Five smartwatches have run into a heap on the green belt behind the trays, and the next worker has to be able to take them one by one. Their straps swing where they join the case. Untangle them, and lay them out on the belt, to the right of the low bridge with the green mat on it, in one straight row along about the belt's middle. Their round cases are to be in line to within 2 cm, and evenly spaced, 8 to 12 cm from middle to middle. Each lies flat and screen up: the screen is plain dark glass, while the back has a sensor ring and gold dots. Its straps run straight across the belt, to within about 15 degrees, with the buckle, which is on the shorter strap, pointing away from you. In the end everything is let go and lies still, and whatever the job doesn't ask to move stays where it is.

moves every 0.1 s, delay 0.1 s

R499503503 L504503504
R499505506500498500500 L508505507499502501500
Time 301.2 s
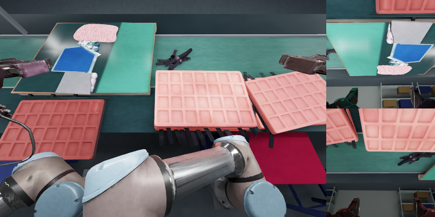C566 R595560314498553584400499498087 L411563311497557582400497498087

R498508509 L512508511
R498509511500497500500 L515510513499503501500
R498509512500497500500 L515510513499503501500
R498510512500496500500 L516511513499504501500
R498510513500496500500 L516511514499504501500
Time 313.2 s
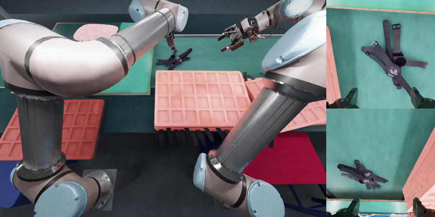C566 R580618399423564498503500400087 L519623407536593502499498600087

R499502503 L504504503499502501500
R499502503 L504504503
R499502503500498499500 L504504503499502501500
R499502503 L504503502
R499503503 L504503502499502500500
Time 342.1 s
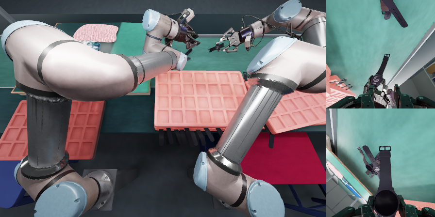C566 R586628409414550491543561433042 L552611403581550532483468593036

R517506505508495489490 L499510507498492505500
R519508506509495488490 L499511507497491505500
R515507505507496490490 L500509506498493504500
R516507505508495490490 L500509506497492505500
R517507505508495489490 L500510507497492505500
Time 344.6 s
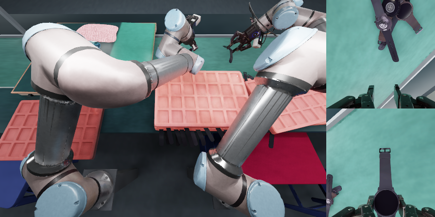C566 R614640418456589506585544472042 L552626413548571551453472584036

R517507506509495488490 L500513508497491505500
R514506505507496490490 L500511506497493504500
R515506505508495490490 L500512507497492505500
R516507506508495489490 L500512507497492505500
R517507506509494488490 L500514507497491506500
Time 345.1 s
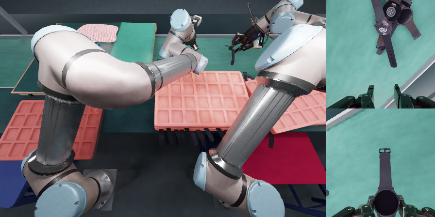C566 R619642419466593512591536479042 L551628415541575552448472581036

R514506505507495490490 L500512506498493505500
R515506505508495489490 L500512506498492505500
R516507506508495489490 L500512507497492505500
R518507506509495488490 L500513507497491505500
R514506505507496490490 L500511506497493504500
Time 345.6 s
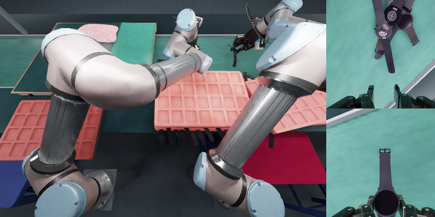C566 R625644421475595519595527486042 L551632417532578553443471577036

R515506505508495489490 L500512506497493505500
R516506505508495489490 L499512507497492505500
R518507506509494488490 L499513507497491506500
R515506505507495490490 L500512506498493505500
R515508505508495488490 L500512506498492505500
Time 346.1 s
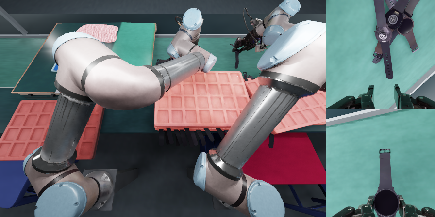C566 R630647423485595526598517492042 L551634419524581553438471573036

R515509505509495487490 L500513507498492505500
R516511506510494486490 L500513507497491505500
R512509504509495488490 L500511506498493504500
R510511504507496491490 L500512506497493505500
R508513503505497494490 L500512506497493505500
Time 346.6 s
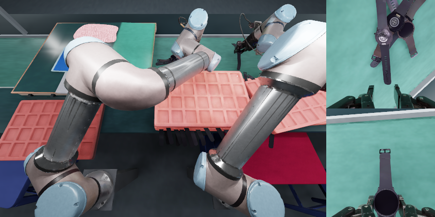C566 R635650424496594534600505498042 L551637421516583553434469568036

R507514503503498496490 L500512506497492505500
R507516502502498497490 L500511506498492505500
R505518501 L500511506498493504500
R503517501 L500510505498493504500
R501517500 L500510505498494504500
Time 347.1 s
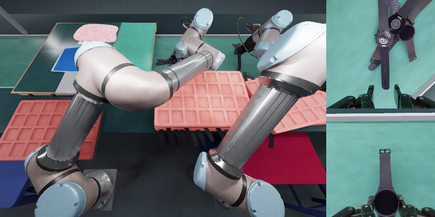C566 R638652425499593538600501500042 L551640423508585552431468564036

R500516500 L500509504498495504500
R499515499 L500509504498495503500
R499514499 L499508503498496503500
R499512499 L500507503499496502500
R499511499 L500507503499496502500
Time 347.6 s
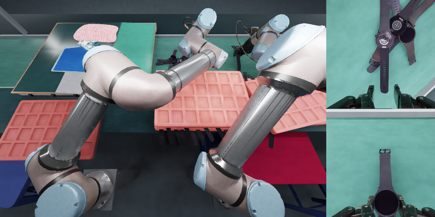C566 R639657426500592538600500500042 L551642424502587550428467561036

R498510499 L500507503499497502500
R498509499 L500506502499497502500
R498509499 L500506502499497502500
R498508500 L500506502499497502500
R498508500 L500506502
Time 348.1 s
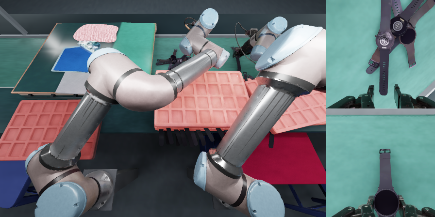C566 R639659426500592538600500500042 L551643425499587549427466559036

R498507500 L500505502
R498507499 L500505501499498501500
R498506499 L500505501
R498506499 L500505501499498501500
R498507499 L500505501
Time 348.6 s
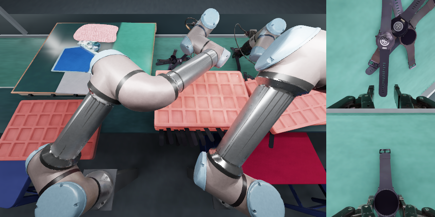C566 R639661426500592538600500500042 L551644425497587548426465557036

R498507499 L500504501500498502500
R498507499 L500504501
R498507499 L500504501
R498506499 L500503501499499501500
R498506499 L500503502499499501500
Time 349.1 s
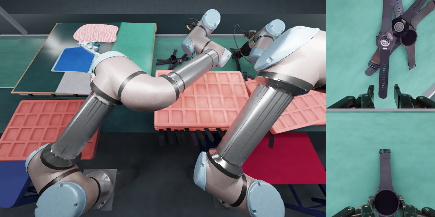C566 R639662426500592538600500500042 L550645426494587548425464556036

R498505499 L500502501
R498505499
R498504499
R498503499
R498503500
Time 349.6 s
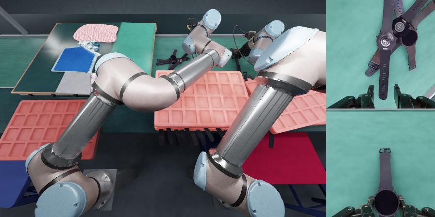C566 R639663426500592538600500500042 L551646426493588547425464556036

R498502500
R498502500
R498502500
hold
hold
hold
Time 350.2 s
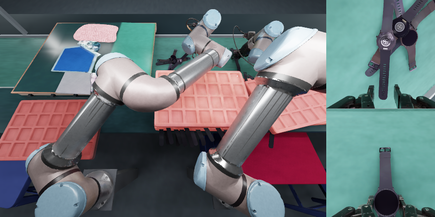C566 R638664426500593538600500501042 L551646426493588547425464556036

hold
hold
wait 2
R501499500500500500517 L500501502501500501500
R501499500500500500517 L500503503
R501493499500500500517 L500506504502500502500
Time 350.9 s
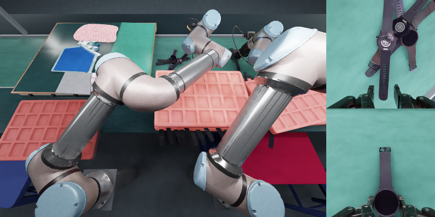C566 R638664426500593538600500501042 L550646426493588547425464556036

R501488497500500500517 L500508505502500503500
R501482496500500500517 L500512505502500503500
R501476496 L501512505502501503500
R499475495 L501512505502501503500
R498475495 L501512505502501503500
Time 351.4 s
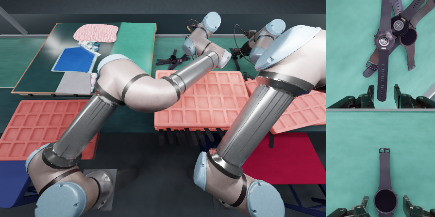C566 R638661425500593538600500501059 L550648427491587549426461555036

R495475494498501502500 L500512505502501503500
R493476494497502505500 L500512505502500503500
R489478493494504508500 L500512505
R487478493492505511500 L500512505
R485480493491506513500 L500512505
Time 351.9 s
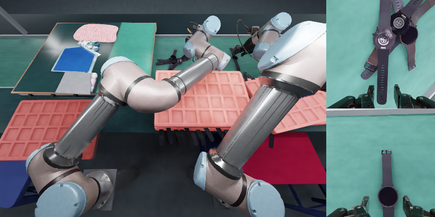C566 R636654423497594535600503500059 L550651429489585551427458555036

R483481493491507513500 L500512505
R482482493491507514500 L500512505
R481483493491507513500 L499512506
R485486494493505511500 L499510505
R486486494493505510500 L499510505
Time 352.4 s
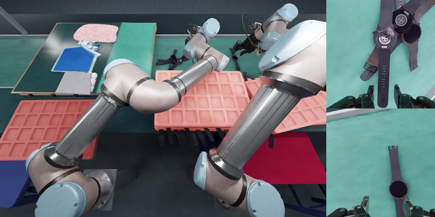C566 R631650421486596526598517492059 L550653430489585551427458554036

R487487495493505510500 L499509504
R488488496493505510500 L499509504
R488488496493504510500 L499509503
R489491496493504509500 L499509503
R489492496494504509500 L499508503
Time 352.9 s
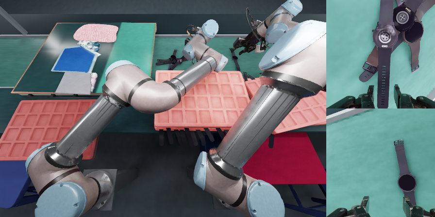C566 R627646419477595520596526486059 L550655432489585551427458554036

R490493496494504508500 L499508503
R491493496495503507500 L499507503
R492494497495503506500 L499507502
R493494497496503506500 L499507502
R494494498496503505500 L499507502
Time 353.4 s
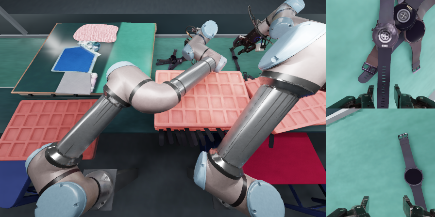C566 R624644418471594515593532481059 L549657433489585551427458554036

R494495498497502505500 L500506502
R495495498497502504500 L500506502
R496496498498502504500 L500505501
R496497499498502503500 L499505501
R496497499498502503500 L499505501
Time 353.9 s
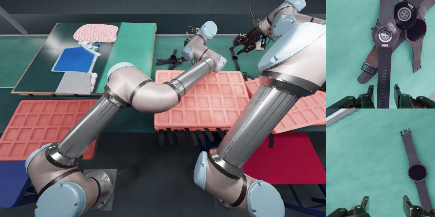C566 R622643417466593512591536477059 L549658433489585551427458554036

R497497499498501503500 L499505501
R497497499498501503500 L500505501
R497497499498501503500 L500505501
R497497499498501503500 L500505501
R497497499498501503500 L499505501
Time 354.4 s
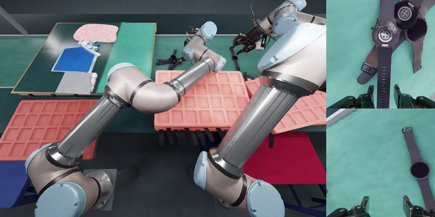C566 R621642416464593511589538476059 L549658434489585551427458554036

R497497499498501503500 L499505501
R497497499498502502500 L499504501
R497497499498502502500 L500504500
R497497499498502502500 L500504500
R497498499 L500505500
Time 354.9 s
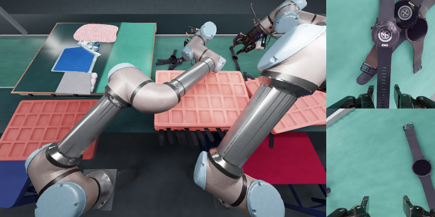C566 R620641416461592509588540474059 L549659434489585551427458554036

R498498500 L500504500
L500503500
hold
hold
hold
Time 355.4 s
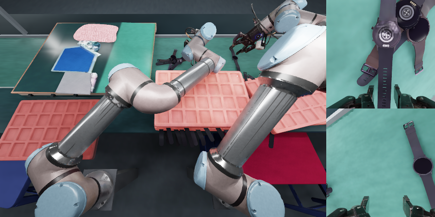C566 R619641416460591509587540472059 L549660434488585551428458554036

hold
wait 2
L500500500500500500464
L500499500500500500464
L500499500500500500464
hold
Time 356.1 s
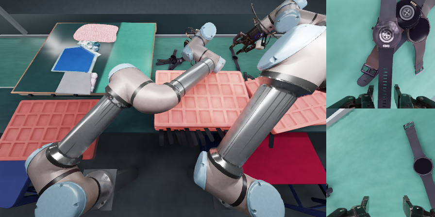C566 R619641416460591509587541472059 L549660434488585551428458554031

L500499500500500500475
L500499500500500500481
L500499500500500500481
L500499500500500500481
R495497498497501504500 L500496500
R490494496495503508500 L500493500
R490493496495503508500 L500493500
R487491495493505510500 L500490499
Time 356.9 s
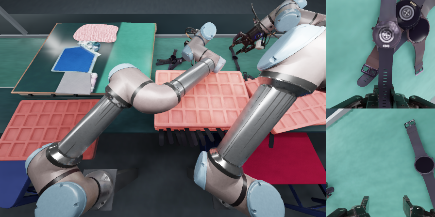C566 R618640416458590507586542471059 L549660434488585551428457554019

R486489494492505511500 L500487499
R488491495493505510500 L500488500
R486490494492505511500 L500489499
R485489494492506512500 L500488499
R488490495493505510500 L500490499
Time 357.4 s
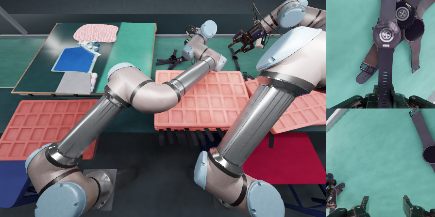C566 R614638414449586503579548463059 L549657434488585551428458554019

R486489494492505511500 L500488499
R485488494491505511500 L500488499
R488490495493504509500 L500490499
R486489494492505510500 L500489499
R485489494492506511500 L500488499
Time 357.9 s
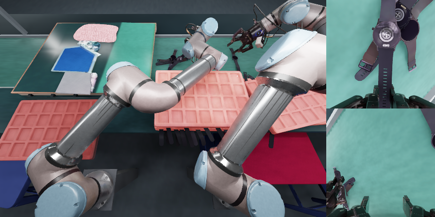C566 R610635412441581499573553456059 L549654433488585551428458554019

R488491495493505510500 L500490499
R487490495492505511500 L500488499
R486489494492505512500 L500487499
R488490495493504510500 L500489499
R486489495492505511500 L500488499
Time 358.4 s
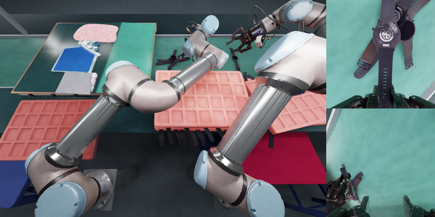C566 R606632410432573496563557448059 L549652433488585551428457554019

R485488494491506511500 L500488499
R488490495493505509500 L500489499
R487489495492505510500 L500489499
R486488494492506511500 L500488499
R488490495493505510500 L500489499
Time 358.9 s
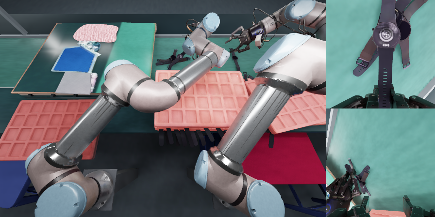C566 R601628409424565494555558440059 L548649433488585551428457554019

R486489495492505511500 L500488499
R485489495491505512500 L501487499
R488491496493504510500 L501489499
R487489495492505511500 L501487499
R486488494492506511500 L501486499
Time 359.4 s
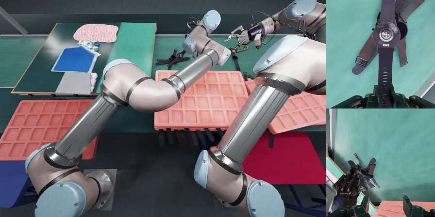C566 R597625407417555493545559432059 L548646433488585551428457555019

R488490495493505509500 L501488499
R487489495492505510500 L501487499
R485488494491506512500 L501487499
R488490495493505510500 L501488499
R487490495492505511500 L501487499
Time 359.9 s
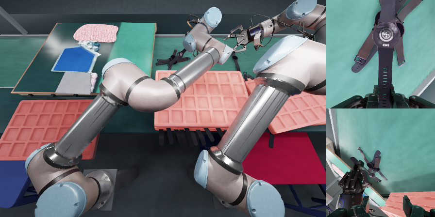C566 R593623406412547493536557427059 L548644433488585551428457555019

R486489494492505512500 L501486499
R488491495493504510500 L501488499
R487490495492505511500 L501487499
R485489494491505511500 L501487499
R488491495493505509500 L501489499
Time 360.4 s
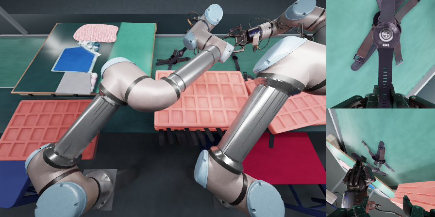C566 R589619404406535495525555420059 L548641432488585551428457555019

R486490495492505511500 L501488499
R485489494492506512500 L501487498
R488489496493505510500 L501488499
R487488495492505511500 L501487498
R486487495492505511500 L501486499
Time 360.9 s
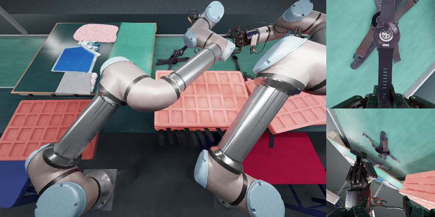C566 R585617403403525497516550415059 L548638432488585551428458555019

R488489495493504509500 L501488499
R487488495492505510500 L501487499
R485488494492506511500 L500487499
R488489495493505509500 L501488499
R491491497495503507500 L501491499
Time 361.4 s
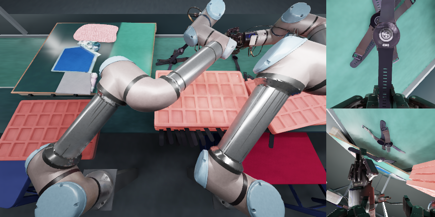C566 R581614401401514501505544410059 L548635432488585551428458555019

R494494498497502504500 L501493499
R497496499 L501495499
R498498500 L501496499
L501496499
L501498499
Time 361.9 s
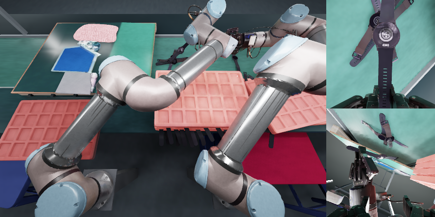C566 R579612400400509502501541409059 L548634432488585551428458554019

hold
hold
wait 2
L502496497501504497490
L504492493502508494490
L504492492502509494490
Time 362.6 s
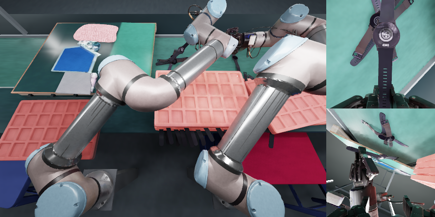C566 R579612400400509503501541409059 L548633431489585551428458555019

L504489490503511492490
L504488488503513491490
L504490490502511492490
L505488488503512491490
L505487487503513490490
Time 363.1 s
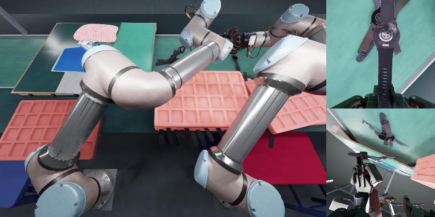C566 R579612400400509503501541409059 L550630428502584554431462562019

L504489490503510492490
L505488489503512491490
L505487488503513491490
L504490490503511493490
L505488488503512492490
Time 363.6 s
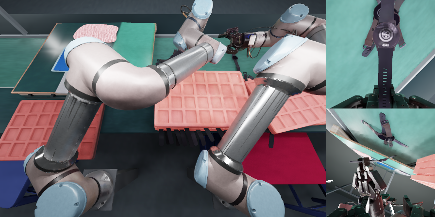C566 R579612400400509503501541409059 L552626425517581556436466569019

L506487487503513491490
L505489489502510492490
L505488488503512491490
L506487487503513491490
L504489490503510492490
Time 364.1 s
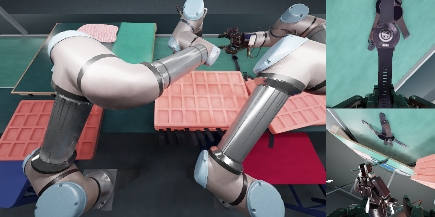C566 R579612400400509503501541409059 L554622421530578555442469575019

L505488488503512492490
L505487487503513491490
L504489490503511492490
L505488488503512491490
L506487487503513491490
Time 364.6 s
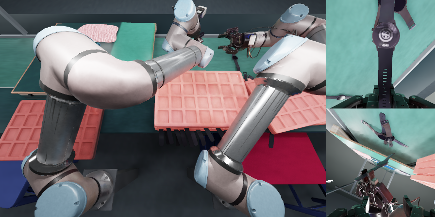C566 R579612400400509503501541409059 L555619418544573553449471581019

L505489489503510492490
L505488488503512492490
L505487487503513491490
L504489490503511492490
L505488488503512491490
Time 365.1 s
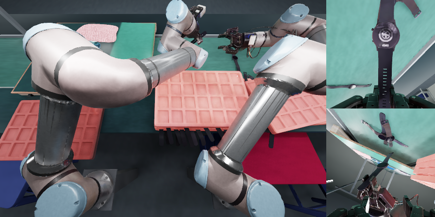C566 R579612400400509503501541409059 L557615414556566549456473586019

L505487487503513491490
L504489489503510492490
L505487488503512492490
L505486487503512491490
L505489490503510492490
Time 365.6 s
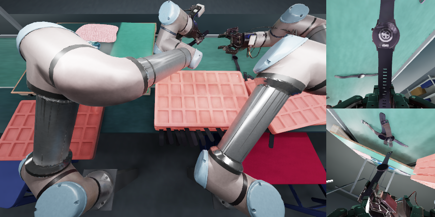C566 R579612400400509503501541409059 L559611410567560544465474590019

L505488488503512491490
L505488487503513491490
L504492489502511493490
L505492488502512492490
L505491487503513491490
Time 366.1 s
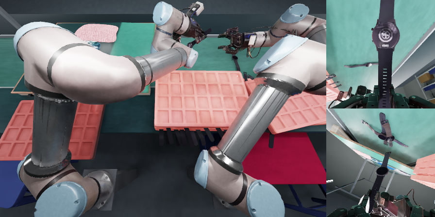C566 R579612400400509503501541409059 L561607406577551537473473593019

L504492490503511492490
L505490489503512491490
L505490487503513491490
L505492490502510493490
L505491488503512492490
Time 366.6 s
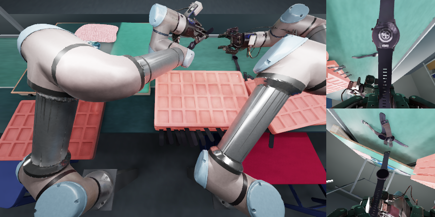C566 R579612400400509503501541409059 L562603403586543528483472595019

L505489487503513491490
L504492490503511492490
L505490488503512491490
L505489487503513491490
L504492490502510493490
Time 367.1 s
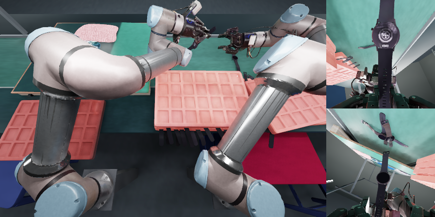C566 R579612400400509503501541409059 L564600399591536520491471595019

L505490488503512492490
L505490487503513491490
L504492490503511492490
L504491488503512491490
L505490487503513491490
